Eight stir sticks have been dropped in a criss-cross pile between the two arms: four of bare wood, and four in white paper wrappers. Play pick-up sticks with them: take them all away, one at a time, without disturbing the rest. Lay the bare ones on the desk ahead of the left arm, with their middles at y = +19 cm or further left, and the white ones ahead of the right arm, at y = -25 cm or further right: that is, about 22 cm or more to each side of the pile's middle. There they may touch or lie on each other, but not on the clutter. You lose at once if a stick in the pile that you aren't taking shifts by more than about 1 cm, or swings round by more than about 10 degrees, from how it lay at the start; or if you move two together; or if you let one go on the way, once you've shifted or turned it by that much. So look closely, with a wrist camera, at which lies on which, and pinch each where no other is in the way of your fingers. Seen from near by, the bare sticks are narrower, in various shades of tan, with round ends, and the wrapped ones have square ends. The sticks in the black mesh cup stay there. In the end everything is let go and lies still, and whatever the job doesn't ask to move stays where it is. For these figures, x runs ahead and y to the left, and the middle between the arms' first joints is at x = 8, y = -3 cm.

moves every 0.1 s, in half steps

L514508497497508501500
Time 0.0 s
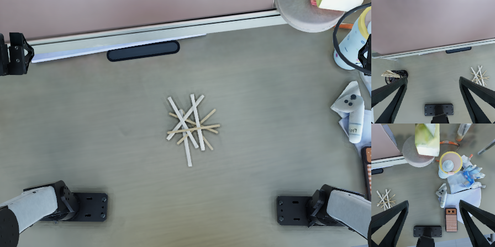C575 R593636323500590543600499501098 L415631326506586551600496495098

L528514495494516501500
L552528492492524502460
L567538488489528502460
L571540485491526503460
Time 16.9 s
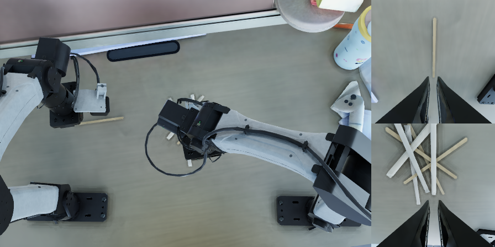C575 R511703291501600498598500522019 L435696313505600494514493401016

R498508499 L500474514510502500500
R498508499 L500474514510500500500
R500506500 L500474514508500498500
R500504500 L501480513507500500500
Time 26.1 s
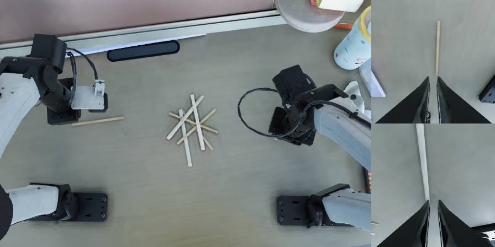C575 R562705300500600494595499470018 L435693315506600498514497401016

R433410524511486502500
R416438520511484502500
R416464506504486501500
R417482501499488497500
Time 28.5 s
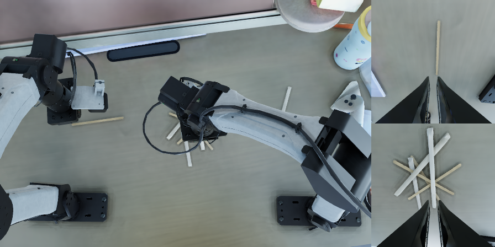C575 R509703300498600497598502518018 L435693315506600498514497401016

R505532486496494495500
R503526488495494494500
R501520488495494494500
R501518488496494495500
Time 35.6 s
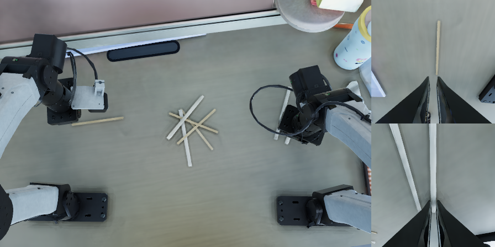C575 R569710302498600498593501462016 L435693315506600498514497401016

R504512498496502499506
R504512498
R504492498
R504472498
R482430505
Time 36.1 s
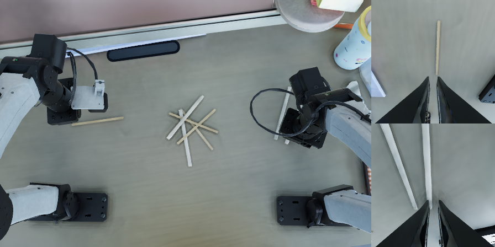C575 R570708298499600492592498462019 L435693315506600498514497401016

R459390525508506503500
R430402535514508505500
R416434530512510503500
R413460518505512503500
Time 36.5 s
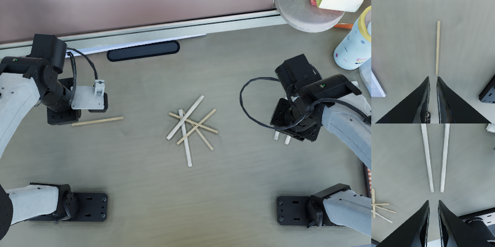C575 R560695301498600496593500462019 L435693315506600498514497401016

R438476513502514501500
R436486512502516501500
R426492510502514501500
R413492511502514501500
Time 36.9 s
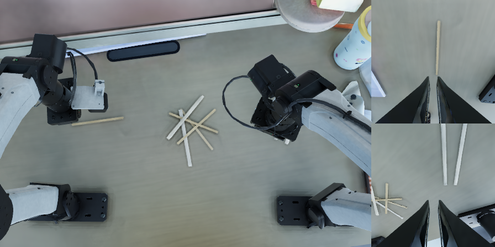C575 R549693301498600496591500459019 L435693315506600498514497401016

R437492510500512500500
R433492512502514501500
R423494513502512501500
R407494512502512501500
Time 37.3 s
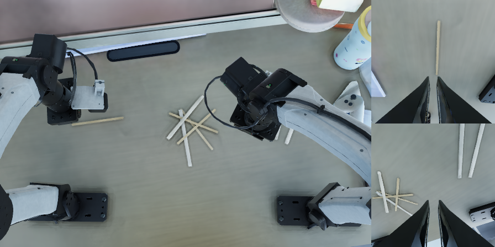C575 R538693301498600495590500456019 L435693315506600498514497401016

R433496512502510501500
R432496511502512501500
R423494510502510501500
R406496510502510501500
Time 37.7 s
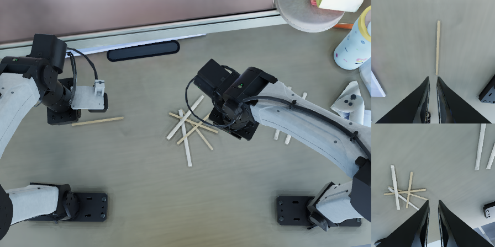C575 R526693302497600496589500454019 L435693315506600498514497401016

R432498507502510501500
R434498508500510500500
R424496508500510500500
R405498508502508501500
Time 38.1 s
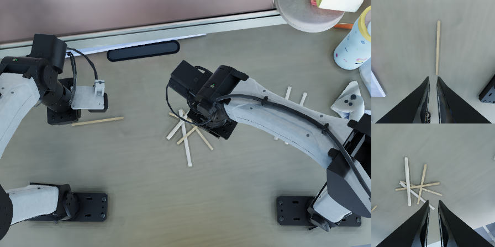C575 R515693303497600496587501451019 L435693315506600498514497401016

R432500504500508500500
R433504505500508500500
R425506507500510500500
R407508504502508501500
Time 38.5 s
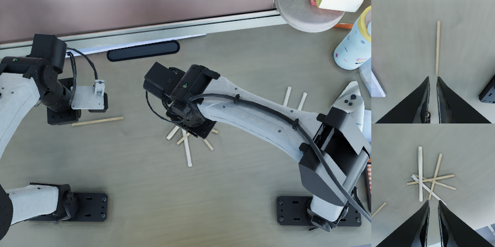C575 R503693303497600496585501448019 L435693315506600498514497401016

R434508501500506500500
R443516502500508500500
R446522504500510500500
R447524503500508500500
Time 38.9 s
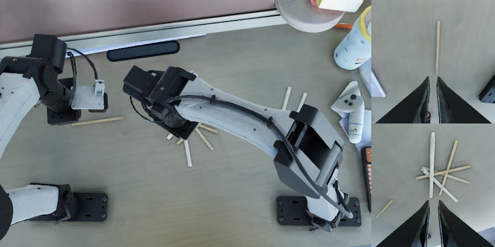C575 R495695303496600496584501445019 L435693315506600498514497401016

R467532499498508499500
R483534500500508500500
R490534500500508500500
R498534496
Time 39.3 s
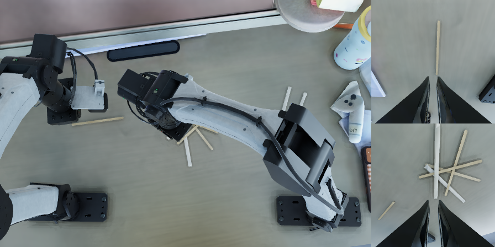C575 R492698303495600497582502442019 L435693315506600498514497401016

R503536492496502495500
R502536494
R502538494498502496500
R502538494
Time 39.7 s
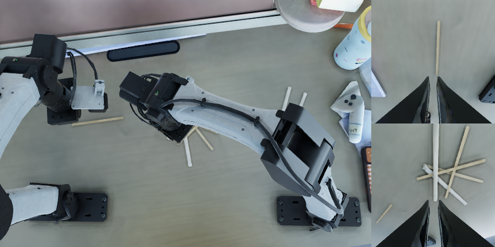C575 R492701303495600497581503441019 L435693315506600498514497401016

R503536492496502495500
R503534492497500493500
R502530494
R501526496
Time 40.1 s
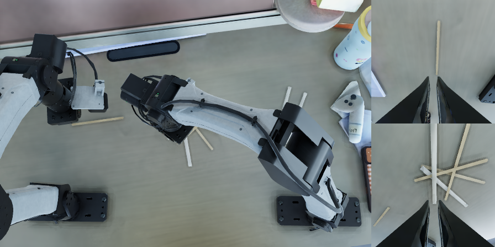C575 R493702303495600497581502441019 L435693315506600498514497401016

R499524494
R499522494
R499522494
R501522496
R499518497
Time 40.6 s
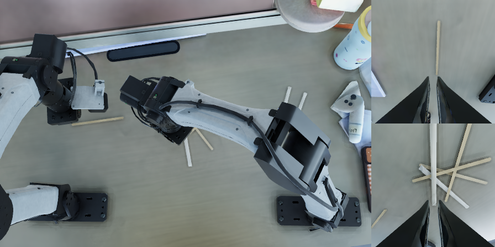C575 R493705302497600496581500441019 L435693315506600498514497401016

R501510498
hold
hold
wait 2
R500506500
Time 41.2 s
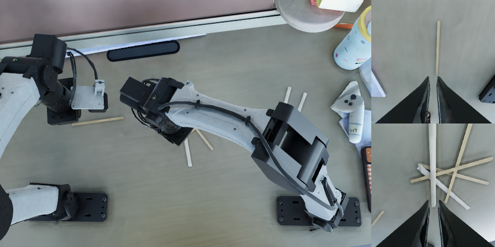C575 R492706302497600496581500441019 L435693315506600498514497401016

R497512501
R498512499
R501514498
R502514501
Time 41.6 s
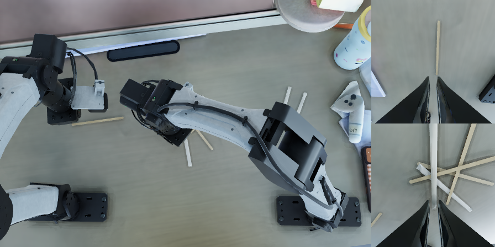C575 R492708302497600496581500441019 L435693315506600498514497401016

R502512501
R502510501
R502508501
R502506501
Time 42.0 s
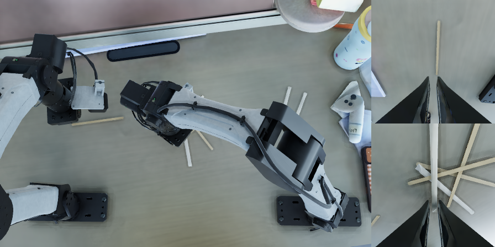C575 R492709302497600496581500441019 L435693315506600498514497401016

R502504501
hold
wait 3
R502500501502500501495
R502500501502500501495
